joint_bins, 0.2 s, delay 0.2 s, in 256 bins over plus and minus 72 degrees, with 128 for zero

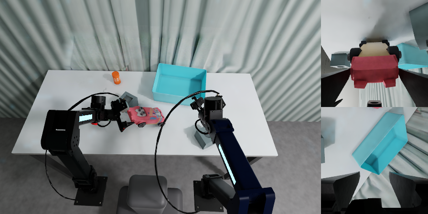R joints 8 62 45 -25 0 60, 325 -206 280, 73 10 -67, 50 58 64, 53. L joints 0 99 43 -3 47 53, 347 129 149, 36 -73 -58, 91 42 4, 90. Camera -142 -32 1003, 54 0 -84, 4 -100 2

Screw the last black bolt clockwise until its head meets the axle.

128 128 128 128 128 128 143 132 137 125 138 133 132 139
